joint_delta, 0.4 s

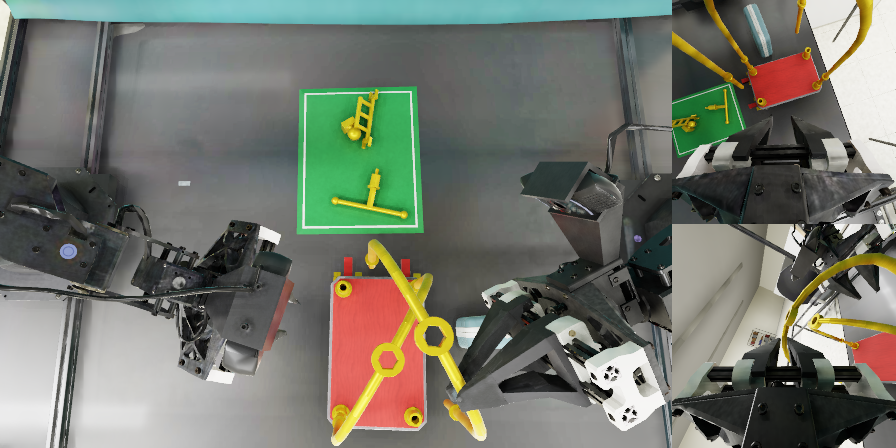R joints 18 -21 46 -26 -25 91, -174 -80 325, -49 87 -4, 36 16 -92, 7. L joints -18 -9 35 2 28 -3, -119 83 173, -17 -57 -81, -96 27 1, 30. Camera -134 3 680, 23 5 -97, 2 -100 -4

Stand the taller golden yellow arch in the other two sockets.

R514563449541475458493 L500500500500500500501
